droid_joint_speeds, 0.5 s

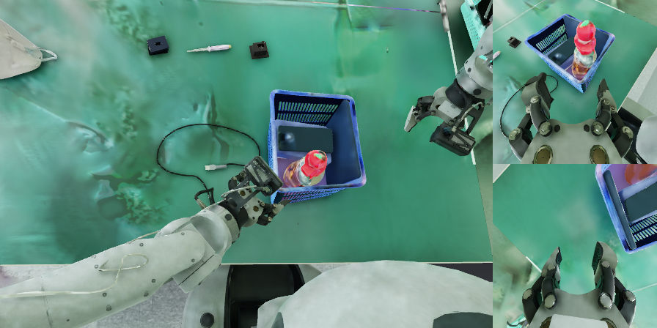R joints 29 -51 -51 -78 -118 -46 -63, 405 -275 192, -30 17 -94, 50 86 0, 59. L joints 63 -22 -15 -131 48 18 -5, 286 74 180, 57 -68 -47, -77 -64 0, 87. Camera 151 195 853, 26 -10 -96, -3 -100 10

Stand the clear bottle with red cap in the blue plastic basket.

done
